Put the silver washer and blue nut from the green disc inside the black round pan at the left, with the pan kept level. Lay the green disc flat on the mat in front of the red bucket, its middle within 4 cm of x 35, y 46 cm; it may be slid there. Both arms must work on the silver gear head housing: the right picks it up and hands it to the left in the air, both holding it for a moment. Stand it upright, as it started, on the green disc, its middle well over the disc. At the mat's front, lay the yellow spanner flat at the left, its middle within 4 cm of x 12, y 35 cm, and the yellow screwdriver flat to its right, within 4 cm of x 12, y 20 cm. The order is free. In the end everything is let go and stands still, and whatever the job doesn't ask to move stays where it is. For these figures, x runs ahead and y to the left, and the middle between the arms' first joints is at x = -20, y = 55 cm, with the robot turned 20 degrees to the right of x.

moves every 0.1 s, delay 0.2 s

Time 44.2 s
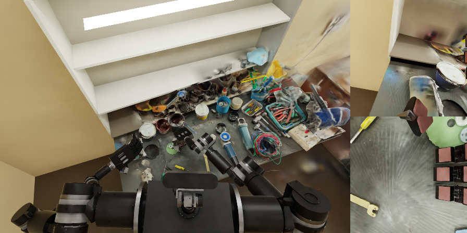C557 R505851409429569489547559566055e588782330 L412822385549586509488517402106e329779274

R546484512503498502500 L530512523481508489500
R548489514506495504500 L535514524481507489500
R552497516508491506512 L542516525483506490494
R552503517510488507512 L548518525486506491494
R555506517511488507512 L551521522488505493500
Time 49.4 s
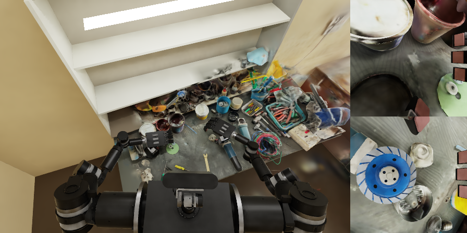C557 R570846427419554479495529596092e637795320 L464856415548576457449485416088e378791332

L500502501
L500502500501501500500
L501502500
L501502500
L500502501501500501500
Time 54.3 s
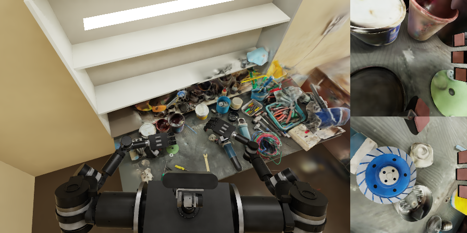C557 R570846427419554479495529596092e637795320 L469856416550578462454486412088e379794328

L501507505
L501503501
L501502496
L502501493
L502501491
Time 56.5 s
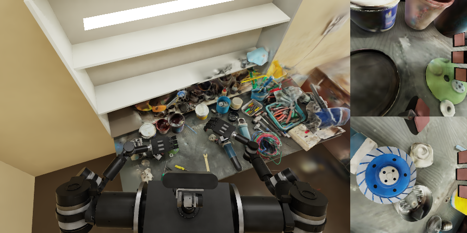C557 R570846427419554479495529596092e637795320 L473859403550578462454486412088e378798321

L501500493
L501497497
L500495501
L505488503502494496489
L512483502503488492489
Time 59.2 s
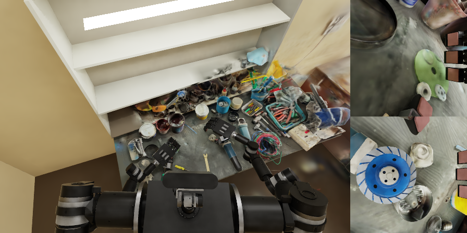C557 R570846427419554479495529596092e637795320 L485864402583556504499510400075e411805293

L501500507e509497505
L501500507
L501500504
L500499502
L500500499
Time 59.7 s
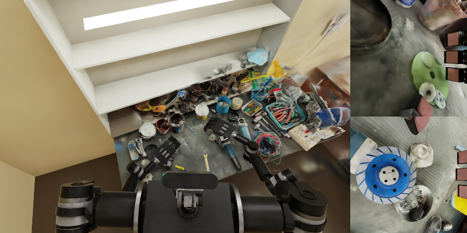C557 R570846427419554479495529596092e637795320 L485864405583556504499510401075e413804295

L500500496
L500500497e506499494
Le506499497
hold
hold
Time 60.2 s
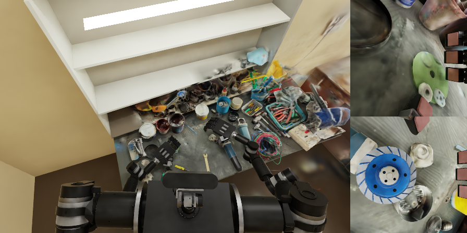C557 R570846427419554479495529596092e637795320 L485864404583556504499510401075e413804295

hold
L502498500496504503473
L504496500493508506473
L501501501498505505500
L500507502
L500507500
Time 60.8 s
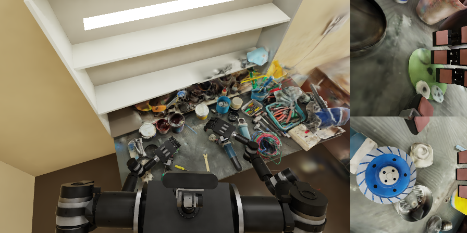C557 R570846427419554479495529596092e637795320 L486864404580560496491504400047e412805295

L500505499
L500503500499500500495
L500502501499500500495
L500501502500500500495
L500500502500500500494
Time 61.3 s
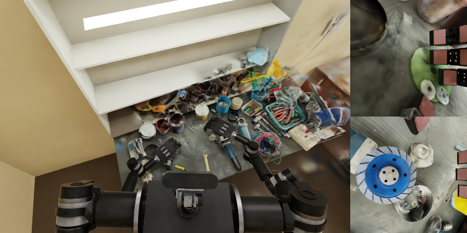C557 R570846427419554479495529596092e637795320 L486866404580560495491504400039e412804297

L500500500
L500500500
hold
L500500500
L500498500
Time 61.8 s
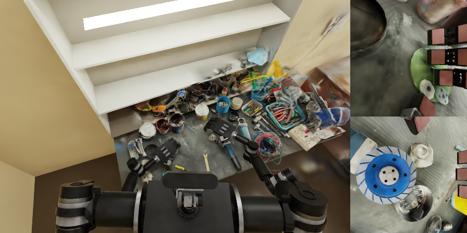C557 R570846427419554479495529596092e637795320 L486866404580560495491504400036e412804297

hold
hold
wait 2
L499501501
L499501502
L500500502
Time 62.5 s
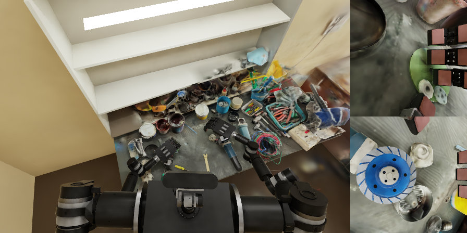C557 R570846427419554479495529596092e637795320 L486865404580560495491504400036e412804297

hold
L500500501500500500493
L500500501500500500493
hold
hold
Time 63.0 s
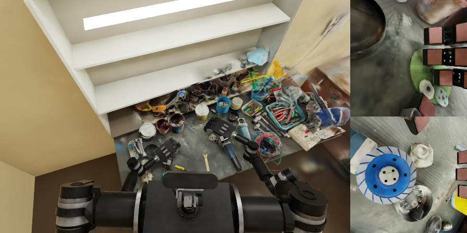C557 R570846427419554479495529596092e637795320 L486865405580560495491504400029e412804297

L500500500500500500494
L500500500500500500494
hold
hold
hold
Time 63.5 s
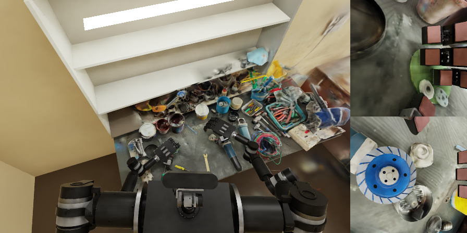C557 R570846427419554479495529596092e637795320 L486865405580560495491504400022e412804297

Le505499499
Le505499499
hold
hold
hold
hold
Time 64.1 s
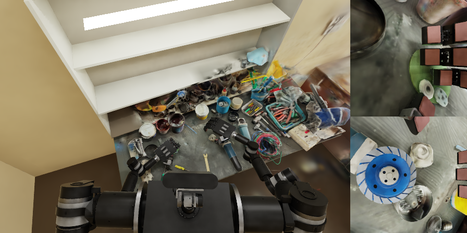C557 R570846427419554479495529596092e637795320 L486865405580560495491504400022e413804297

hold
hold
hold
L500499500
hold
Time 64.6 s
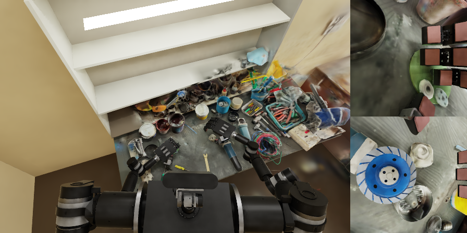C557 R570846427419554479495529596092e637795320 L486865405580560495491504400022e413804297

L500498500
L500497500
L500496500
L500495500
L497495501
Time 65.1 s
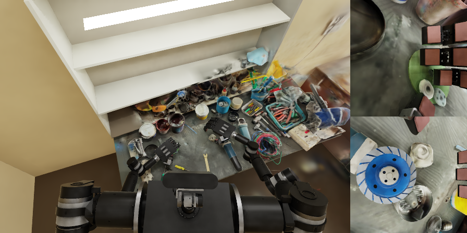C557 R570846427419554479495529596092e637795320 L486864405580560495491503400022e413804297

L493495503
L489493504
L487491504
L481491503
L476492502
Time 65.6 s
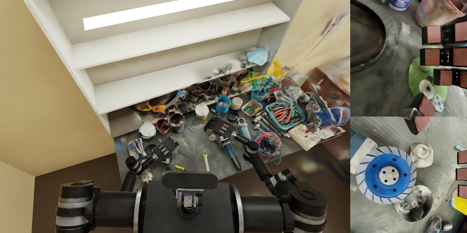C557 R570846427419554479495529596092e637795320 L481860407580560495491503400022e409805295

L473495501
L473497500
L473499499
L473500498
L473502497
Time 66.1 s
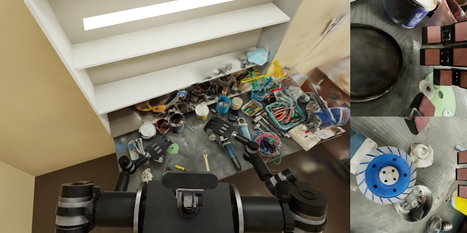C557 R570846427419554479495529596092e637795320 L469858407580560495491504400022e402806293

L474504496
L476504496
L478504497
L482504498
L486503498
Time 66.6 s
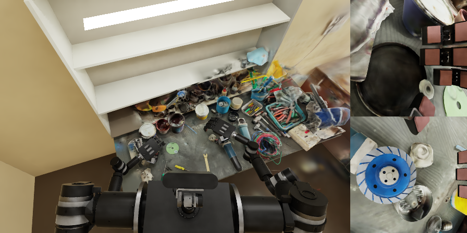C557 R570846427419554479495529596092e637795320 L456860406580560495491504400022e394807291

L492501499500500500508
L498500500500500500508
L500499500500500500509
L500499500500500500508
L508494497
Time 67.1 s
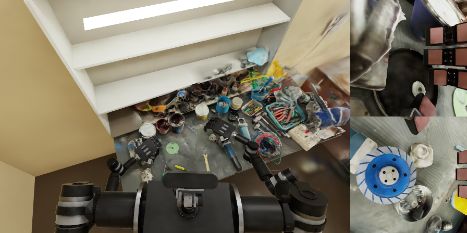C557 R570846427419554479495529596092e637795320 L452860405580560495491504400036e392807290

L515489494
L518488492
L518487492
L534495500500500500505
L549504509501500500505
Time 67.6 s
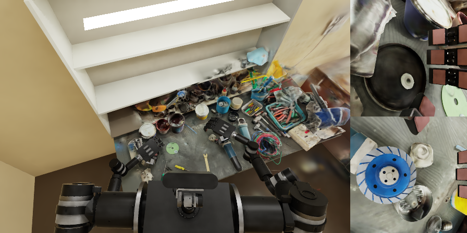C557 R570846427419554479495529596092e637795320 L459855402580560495491503400037e397807288

L554504511
L555504510
L555504511
L555504511
L532501506
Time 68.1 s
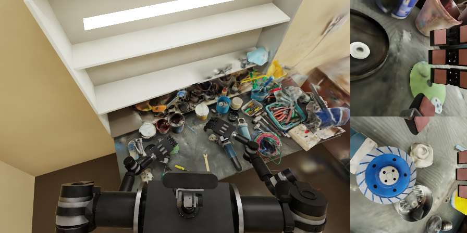C557 R570846427419554479495529596092e637795320 L487859407579561496491505400041e411805294

L508498501
hold
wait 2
L498506498502496498507
L497512495504492496507
L500513495502495496500
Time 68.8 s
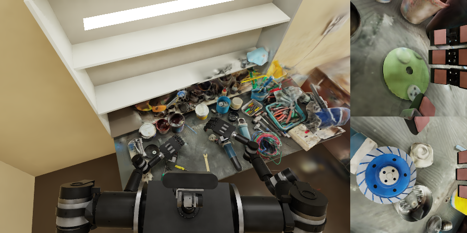C557 R570846427419554479495529596092e637795320 L494860408580560499494507400047e418802299

L501511498
L500507500
L500505500
L500502500
hold
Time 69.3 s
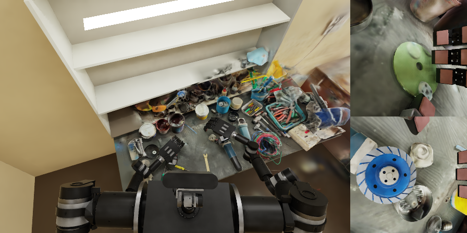C557 R570846427419554479495529596092e637795320 L494865407582557503498508400048e421801300

hold
hold
L500500501500500500495
L500500502500500500495
L500500502
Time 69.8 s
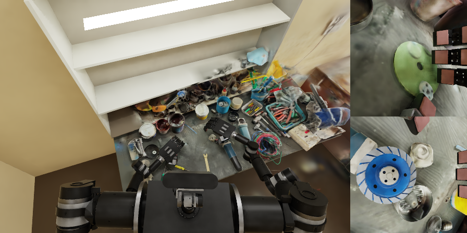C557 R570846427419554479495529596092e637795320 L494865407582557503498508400042e423800301

L500501502
L500501502500500500493
L500500501500500500493
hold
hold
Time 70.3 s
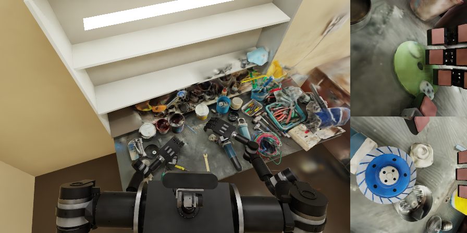C557 R570846427419554479495529596092e637795320 L494865408582557503498507400035e423800302

L500500501501500500494
L500500501500500500494
hold
hold
L500500500501500500494
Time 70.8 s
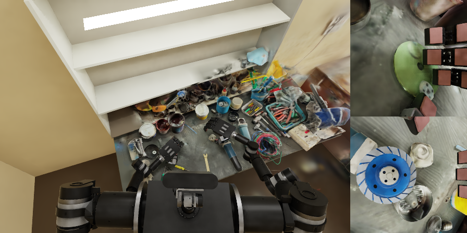C557 R570846427419554479495529596092e637795320 L494865408582557503498508400029e423800302

L500500500501500500494
L500499500
hold
L500498500
L500497500
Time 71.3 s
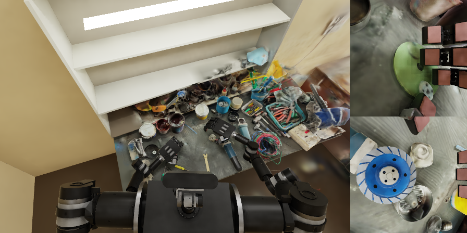C557 R570846427419554479495529596092e637795320 L494865408582557503498508400022e423800302

L500496500
L500495499
L500497499
hold
hold
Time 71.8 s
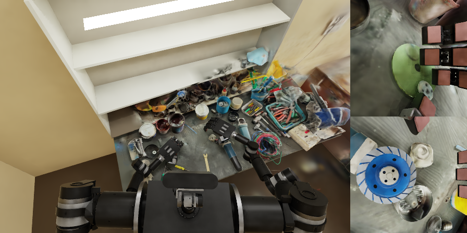C557 R570846427419554479495529596092e637795320 L494863408582557503498508400022e423800300

hold
L498499501
L497497502
L494496502
L492495502500501501500
L489494503500502501500
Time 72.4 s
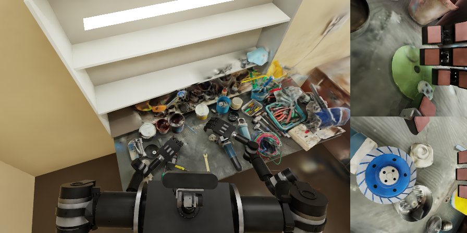C557 R570846427419554479495529596092e637795320 L492862409582557503497508400022e422801299

L487493503500502501500
L484494501500503501500
L483496499501503502500
L482497498501503502500
L482498497500504501500
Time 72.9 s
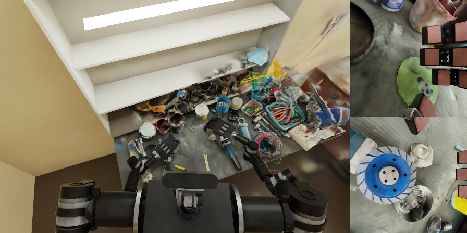C557 R570846427419554479495529596092e637795320 L485859409581559498492508401022e417803298

L481498498500503502500
L481498498500503502500
L482499497500503501500
L482499497501503501500
L482500496501503502500
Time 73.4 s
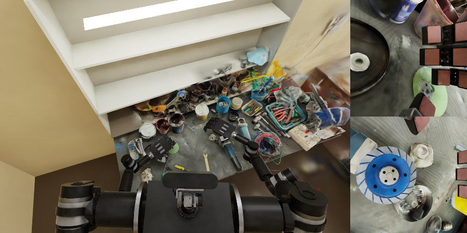C557 R570846427419554479495529596092e637795320 L476858408580560494486508401022e410804296

L481500496500502502500
L481500496500502501500
L482501496500503501500e481502500
L482501496e481502500
L482502497501502501500
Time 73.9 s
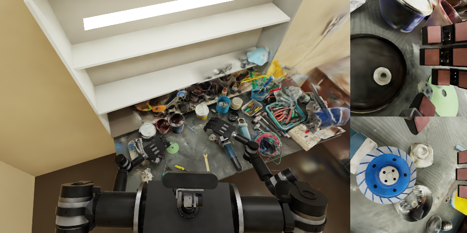C557 R570846427419554479495529596092e637795320 L465858406578562489481507402022e402805296

L483502496
L482501496500502501500
L482502495
L482502496500502501500
L482502496
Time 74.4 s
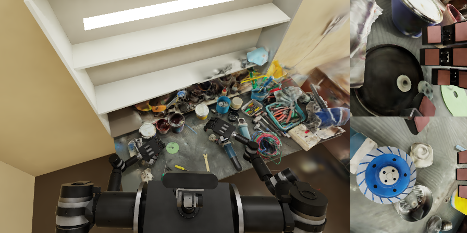C557 R570846427419554479495529596092e637795320 L457858404577563487478508403022e395806296

L482502497500502501500
L485502496
L487501497
L489501498500501500500
L491501498
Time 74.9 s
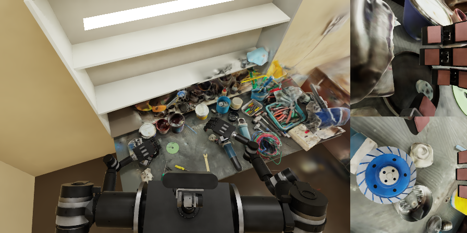C557 R570846427419554479495529596092e637795320 L448859402575564485474507404022e389805296

L495501499500501501508
L499501500500500501508
L500499501500500500509
L500499500500500500508
L507494497
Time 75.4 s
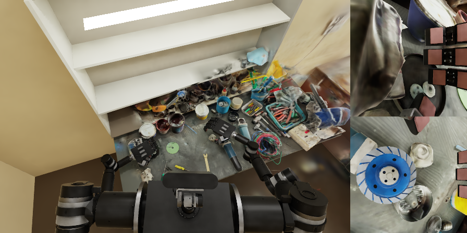C557 R570846427419554479495529596092e637795320 L446860402575564484473507404037e388806295

L515488493
L519486492
L518487493
L510492496
L503498499
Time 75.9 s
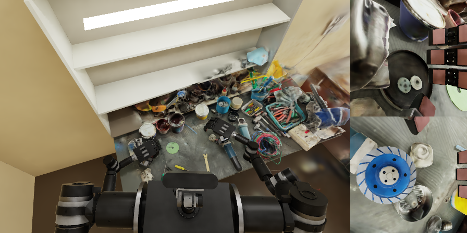C557 R570846427419554479495529596092e637795320 L454854398575564484474507404037e390806291

hold
hold
R500501501506496494500
R501502502513492488500
R501502502515491487494
R500503501515490487494
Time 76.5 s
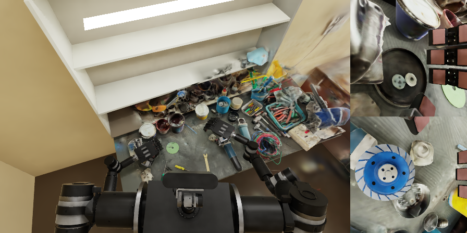C557 R570847428426564480491520598092e637795321 L454854398575564484474507404037e391806290

R500504501514491488500
R501504502514491488500
R501506502515490487495
R501507503515491487495
R502516503510494492500
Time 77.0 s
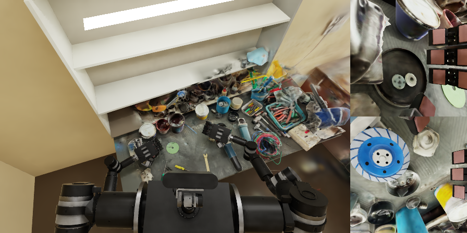C557 R571849429451587492473493596080e636795321 L454854398575564484474507404037e391806290

R502524503505496495500e479503501
R502522502502499498496e480502502
R502517501
R501511501499500500496
R499506502
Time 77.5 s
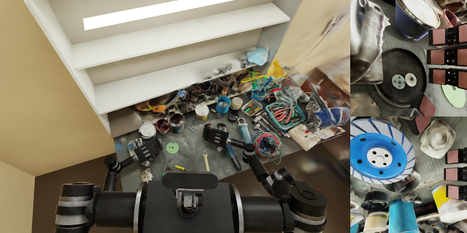C557 R572859431457590497468488594076e632795322 L454854398575564484474507404037e391806290

R497502503500500500493
R497500503500500500492
R498500503500500500492
R498500502500500500491
R499500501500500500491
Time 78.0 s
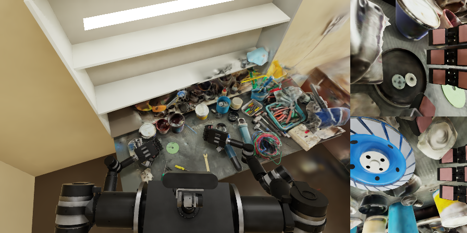C557 R571860432457590496468488594054e629794323 L454854398575564484474507404037e391806290

R499500500500500500490
R500500500
hold
R500496500
R500492500
